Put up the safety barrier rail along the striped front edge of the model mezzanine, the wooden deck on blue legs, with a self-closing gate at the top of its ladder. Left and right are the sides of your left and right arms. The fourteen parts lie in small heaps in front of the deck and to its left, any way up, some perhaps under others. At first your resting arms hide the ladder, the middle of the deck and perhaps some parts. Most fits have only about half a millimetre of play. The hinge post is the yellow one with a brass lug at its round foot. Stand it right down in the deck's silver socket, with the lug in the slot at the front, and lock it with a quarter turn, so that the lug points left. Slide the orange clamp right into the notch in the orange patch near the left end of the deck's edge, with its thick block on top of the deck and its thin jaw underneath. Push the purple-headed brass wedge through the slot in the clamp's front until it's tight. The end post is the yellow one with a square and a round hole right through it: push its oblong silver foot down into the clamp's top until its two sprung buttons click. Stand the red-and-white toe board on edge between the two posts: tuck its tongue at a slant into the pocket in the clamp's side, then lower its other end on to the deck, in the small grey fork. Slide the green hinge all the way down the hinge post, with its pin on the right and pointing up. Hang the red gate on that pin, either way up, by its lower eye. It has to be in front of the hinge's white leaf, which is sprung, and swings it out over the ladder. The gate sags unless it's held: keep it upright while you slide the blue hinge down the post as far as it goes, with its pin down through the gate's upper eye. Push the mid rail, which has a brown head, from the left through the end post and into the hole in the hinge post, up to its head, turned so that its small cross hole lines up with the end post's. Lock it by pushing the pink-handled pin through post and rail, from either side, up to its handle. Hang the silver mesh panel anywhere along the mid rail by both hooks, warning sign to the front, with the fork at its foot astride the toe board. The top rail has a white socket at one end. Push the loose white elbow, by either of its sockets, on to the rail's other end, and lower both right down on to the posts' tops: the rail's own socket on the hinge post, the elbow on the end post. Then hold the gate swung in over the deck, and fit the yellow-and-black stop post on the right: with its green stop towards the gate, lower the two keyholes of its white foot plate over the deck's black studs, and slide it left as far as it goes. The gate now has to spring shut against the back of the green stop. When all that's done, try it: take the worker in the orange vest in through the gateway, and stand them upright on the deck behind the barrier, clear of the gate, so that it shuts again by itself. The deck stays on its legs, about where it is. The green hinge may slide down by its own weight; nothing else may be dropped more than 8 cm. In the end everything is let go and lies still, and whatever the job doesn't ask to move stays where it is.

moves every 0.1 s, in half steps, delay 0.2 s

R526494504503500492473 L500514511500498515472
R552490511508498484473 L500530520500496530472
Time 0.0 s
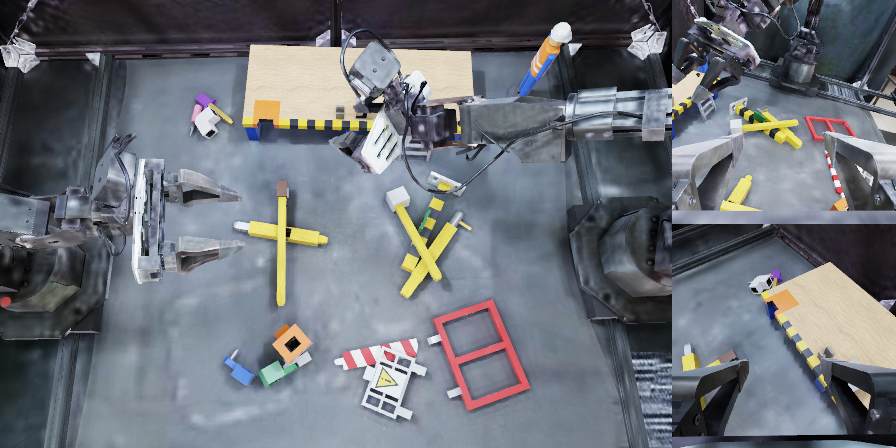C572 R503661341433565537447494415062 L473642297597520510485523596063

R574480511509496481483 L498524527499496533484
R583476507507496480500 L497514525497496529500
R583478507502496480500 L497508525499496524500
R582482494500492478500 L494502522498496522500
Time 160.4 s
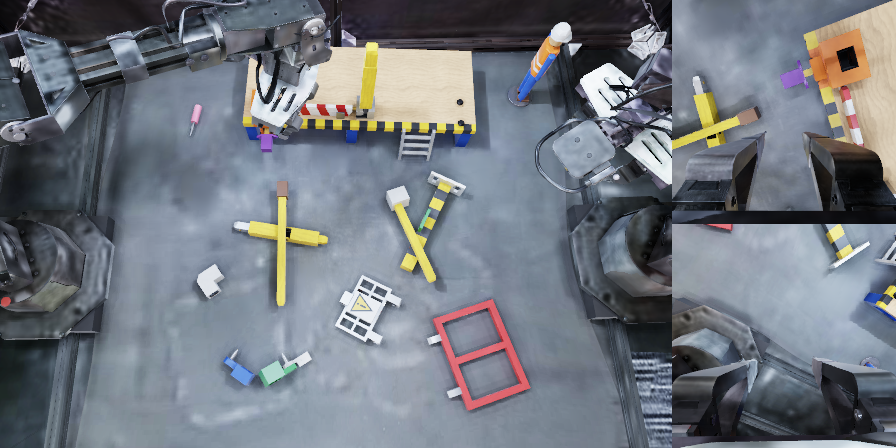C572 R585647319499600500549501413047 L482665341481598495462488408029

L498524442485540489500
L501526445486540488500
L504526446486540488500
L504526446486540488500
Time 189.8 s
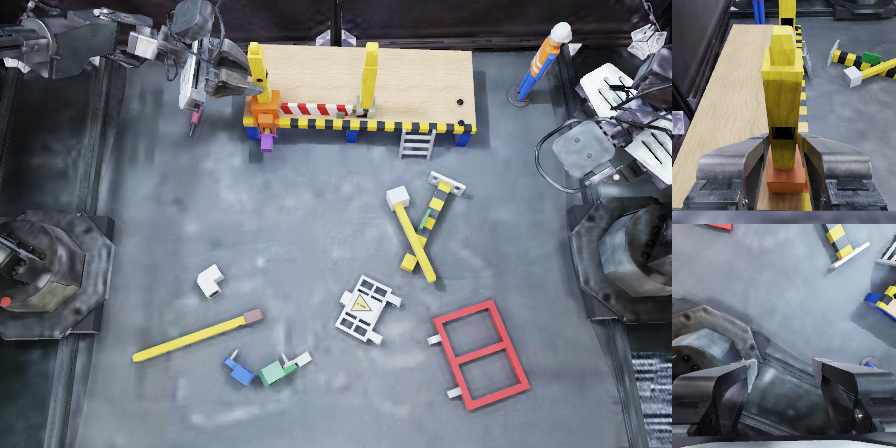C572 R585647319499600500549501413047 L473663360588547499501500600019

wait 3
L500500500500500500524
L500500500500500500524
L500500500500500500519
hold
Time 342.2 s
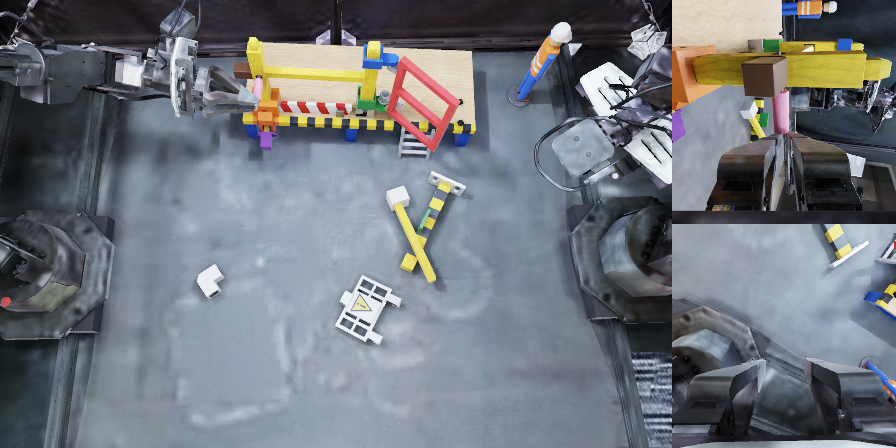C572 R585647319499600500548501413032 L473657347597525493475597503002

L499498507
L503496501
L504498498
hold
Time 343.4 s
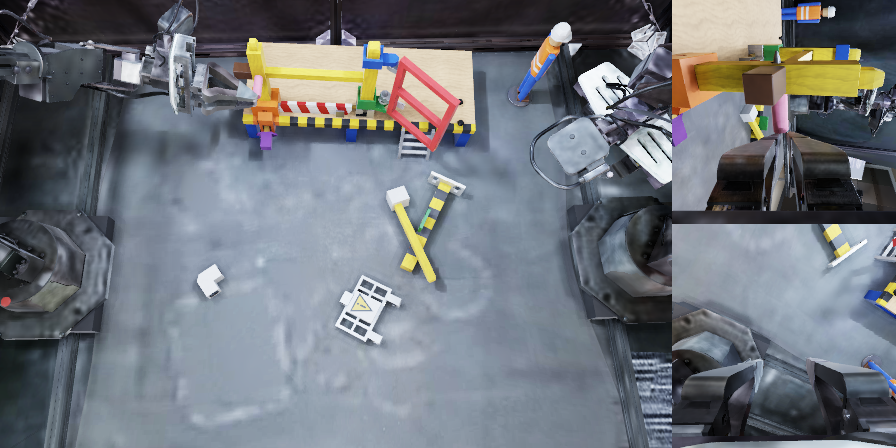C572 R583647319500600500545500411040 L472656348597525494475597503002

R413496493497526499500 L492488438502524506500
R412500487498524501500 L494490433503526507500
R412502482498524501500 L494492429506530508500
R411506479500524500500 L495492426506532508500
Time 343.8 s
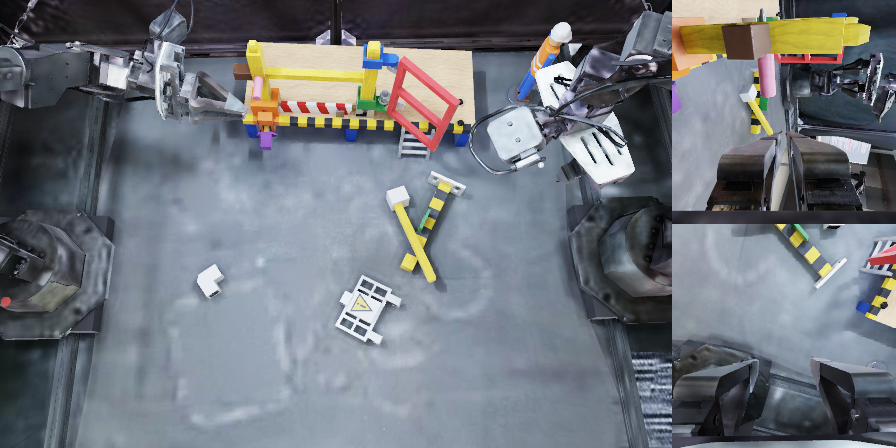C572 R570648318503600497528497404044 L469654341595527486474596507002

R437502485500516500500 L497492447505522507500
R440504482501516502500 L494492450505522507500
R434508476501520502500 L491492447508524508500
R422512468500524500500 L488490440508528510500
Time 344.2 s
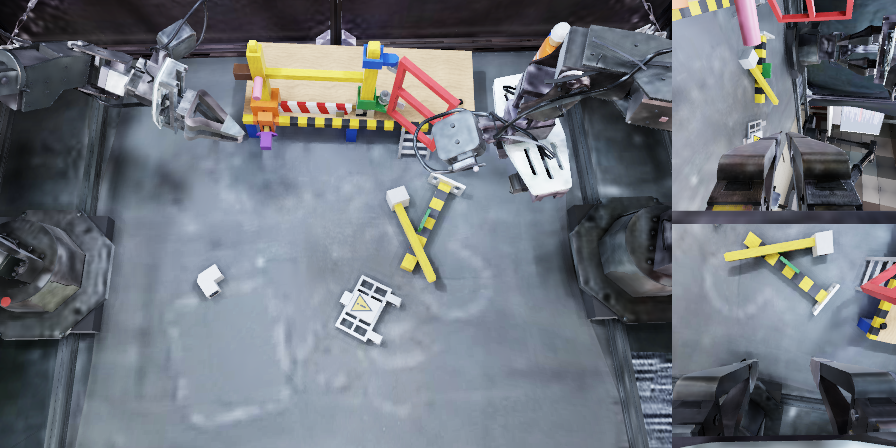C572 R557650315505600496515495401044 L469653331591532473470595513002

R442506474499514503500 L492492454508522508500
R445508473501514502500 L488494460508520508500
R439512467501518502500 L483496455509522511500
R428518458500522500500 L480494448510526513500
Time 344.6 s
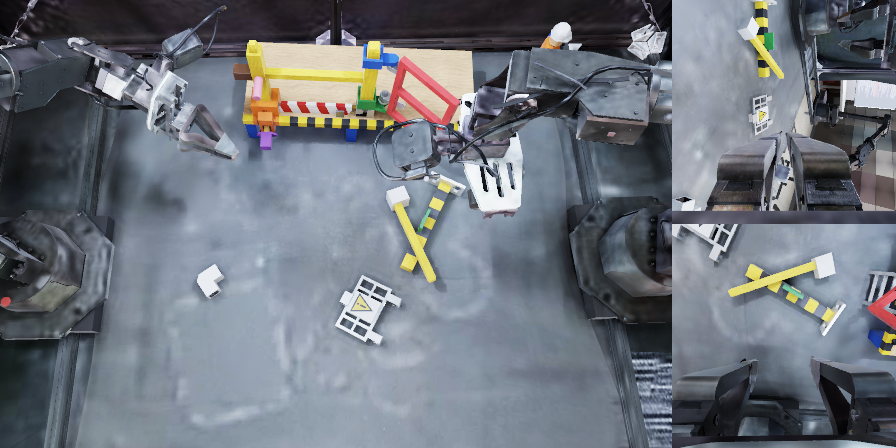C572 R547653311506600495502494400044 L467652323585538463467592520002

R448510468501514502500 L486496460508522508500
R449510465501514502500 L483498464508520510500
R444516460501518502500 L478498464510520513500
R436522451501520502500 L474498454512524514500
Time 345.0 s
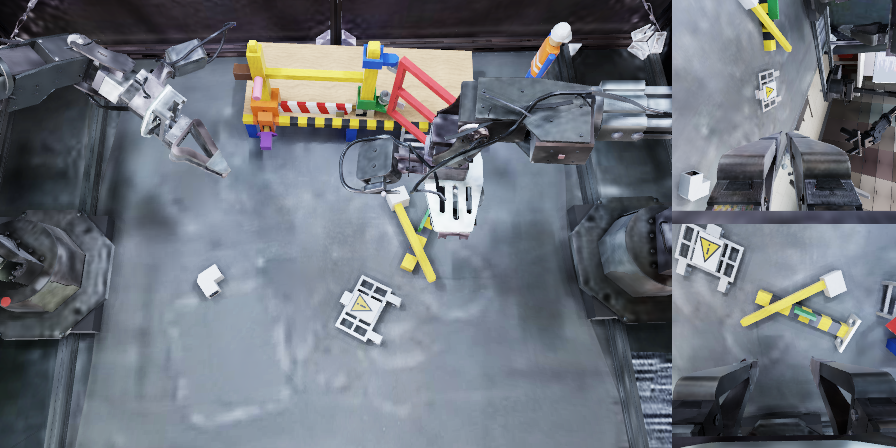C572 R538658306508599494489495401044 L465652317577545454464589527002

R452510464502512504500 L482498466510520509500
R456512462501512502500 L479500470511518511500
R451518455503518501500 L472502470512520512500
R445526445503520501500 L468502466513522516500
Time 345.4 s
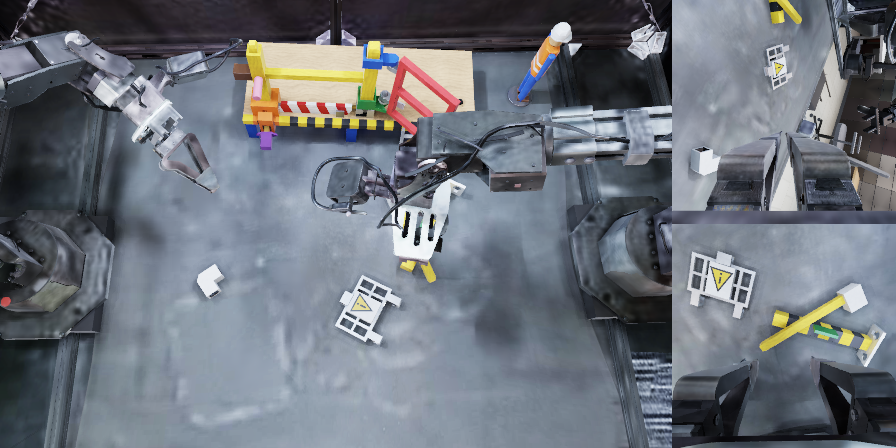C572 R530663299510599493479495402044 L461652311568553449461585536002

R460514456502512504500 L477502475509516511500
R462514455502512504500 L474500478512516512500
R458520452501518502500 L468502481513516516500
R454528441503520501500 L464502476516520517500
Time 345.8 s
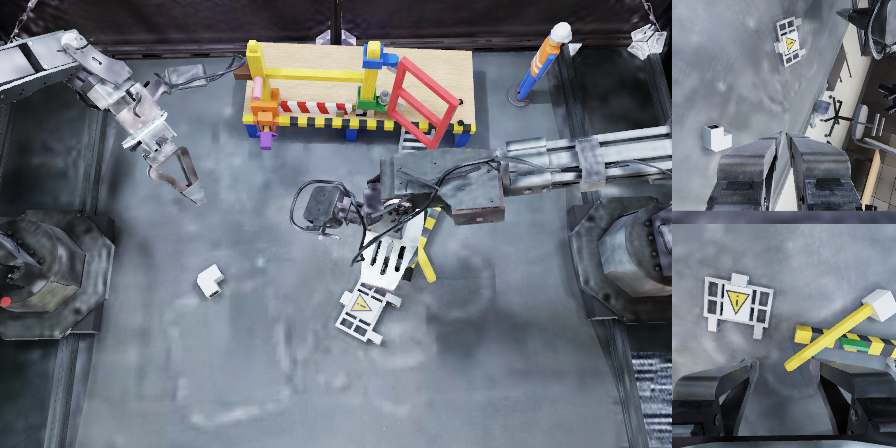C572 R523669291512599493468497405044 L457653306558561446459579545002

R466514456502510504500 L475502482512514512500
R469514457502510504500 L466504486515516515500
R467524451502514504500 L455504486522518521500
R473516461502512504500 L463502489520516518500
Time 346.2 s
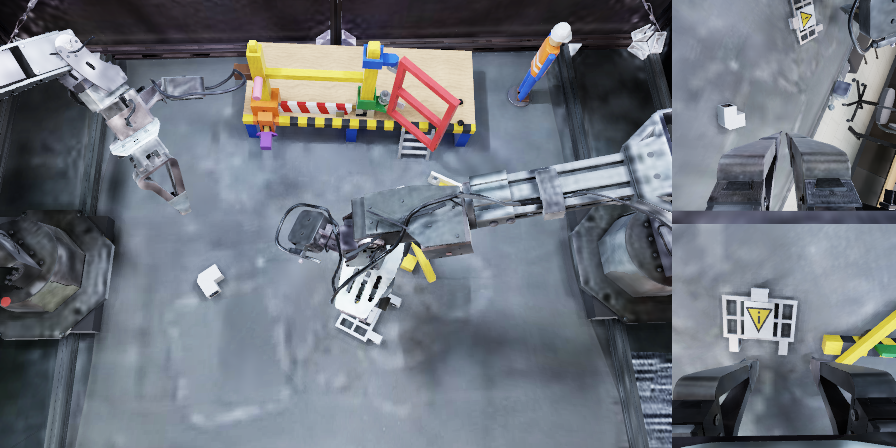C572 R518676284514599493458499409044 L451653303547569446456572554002

R483518470500504506500 L459500495523516519500
R491526484500502506500 L449500502527516523500
R494516492500500506500 L440498508533516527500
R500502494 L438496513535516527500
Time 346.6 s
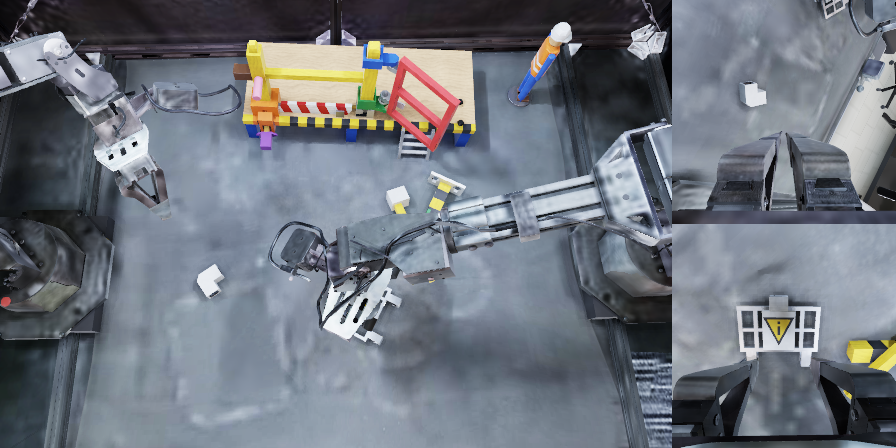C572 R514683278514599493453500412044 L444654302534581451453559566002

R499490492 L439492521539512525500
R500488494 L440488527540510524500
R500486494 L447484533540506522500
R500488496 L455484532534504520500
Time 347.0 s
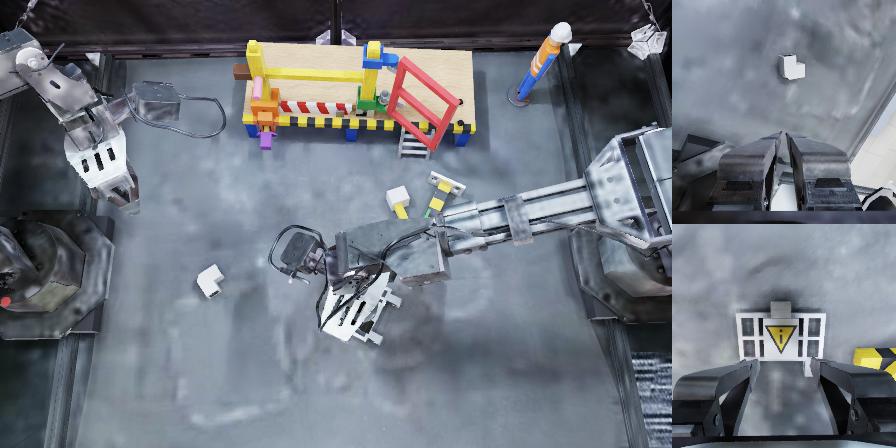C572 R514685278513599493452500412044 L434653304517593467451537579002

R499486498 L465484530530502514500
R497486499 L478490520519500509500
R496488502 L484490518516500506500
R498494501 L485490517516500506500
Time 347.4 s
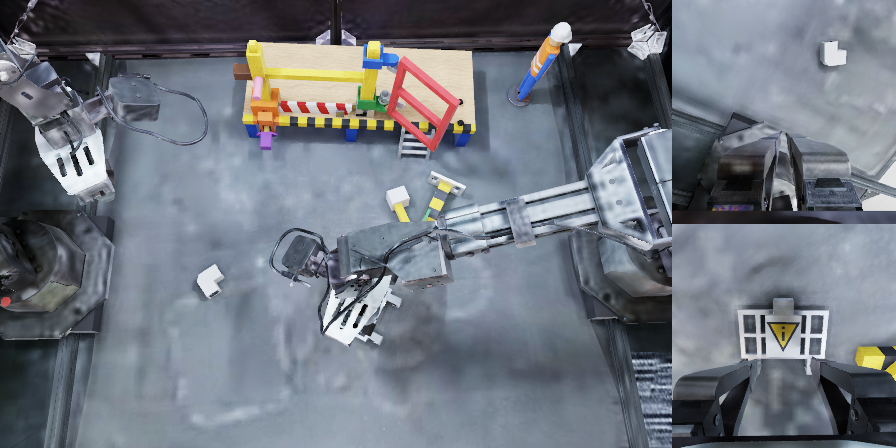C572 R514685277513599493453500412044 L426650308507599484450517585002

L485490517515500505500
L487492516513498505500
L487492516513498505500
L487492516513498505500
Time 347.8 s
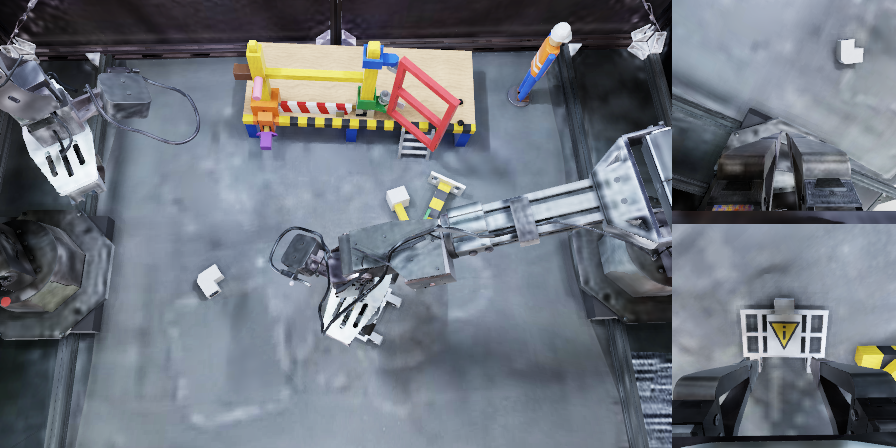C572 R514684277512599493453499412044 L424648310504600492450509586002

L487492516513500505500
L492494512510500504500
L498498510507500501500
L500500506
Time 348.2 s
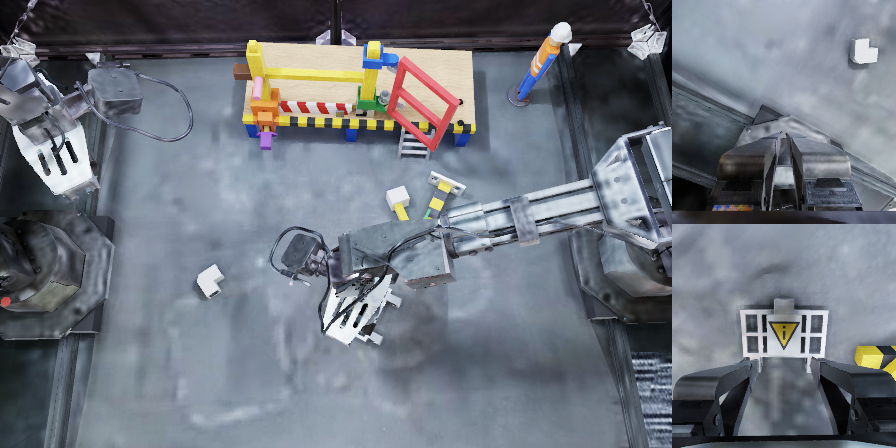C572 R514684277512599493453499412044 L422647312502600498449503586002

L500500506
L500500506
L500502506
L500502504
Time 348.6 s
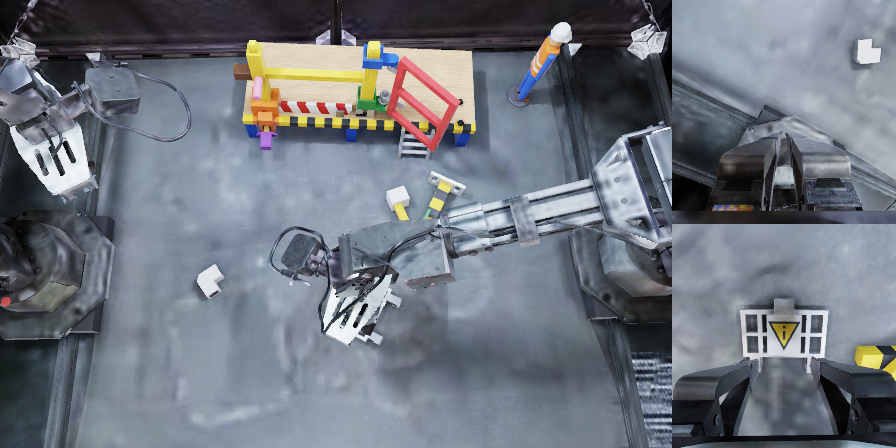C572 R514684277512599493453499412044 L421647312502600499449502586002

hold
hold
hold
hold
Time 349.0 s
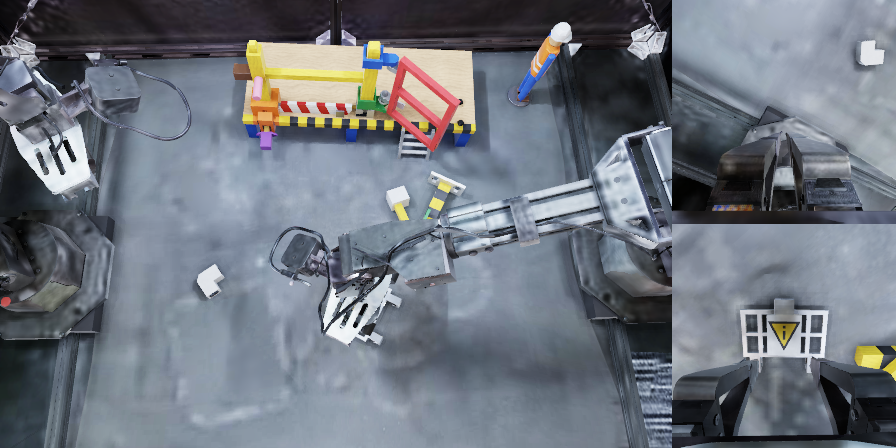C572 R514684277512599493453499412044 L421647313502600500449501586002

R500506500
R503512501497502499500
R500514500
R501518502
R502520504498500496500
R503524503
R503528503
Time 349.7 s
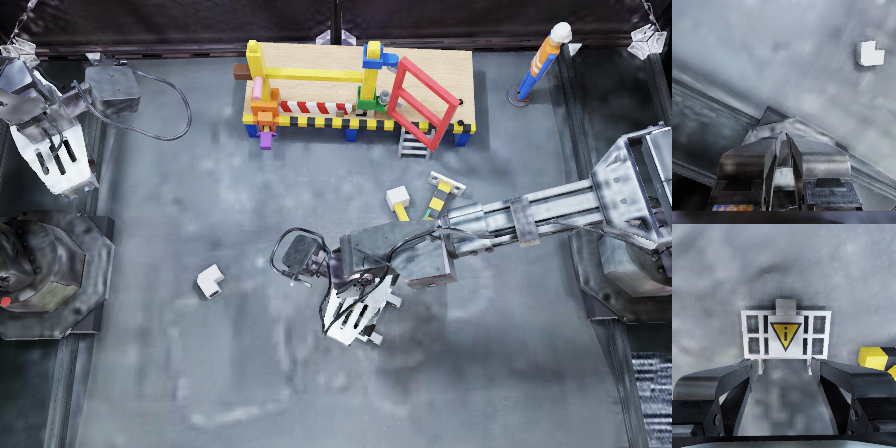C572 R514685277511599492452498412044 L421647313502600500449500586002

R503530503
R506532504
R506534504
R505534502
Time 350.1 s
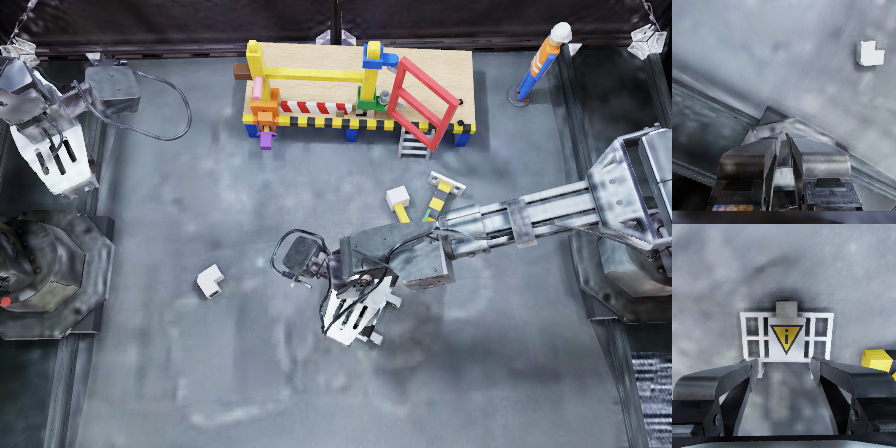C572 R514687277511599491452498412044 L421647313502600500449500586002

R505532502
R507532501
R505526502
R505522502
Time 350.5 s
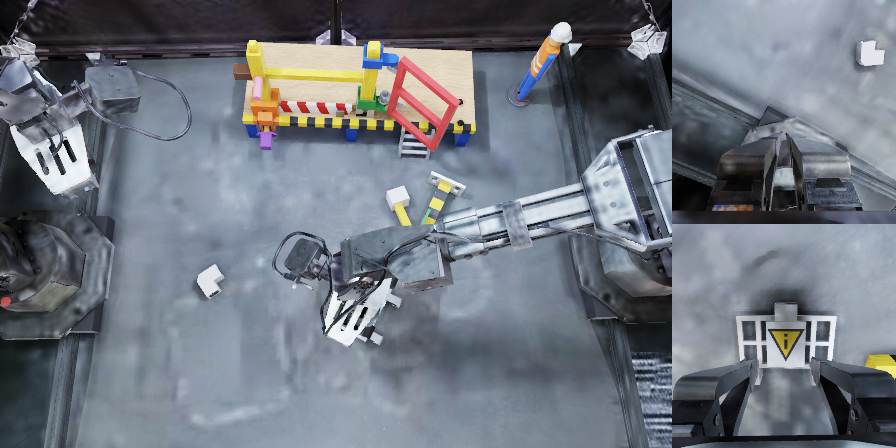C572 R514690277511599491452498412044 L421647313502600500449500586002

R504516500
R504516500
R504516500
R505516502
R503512501
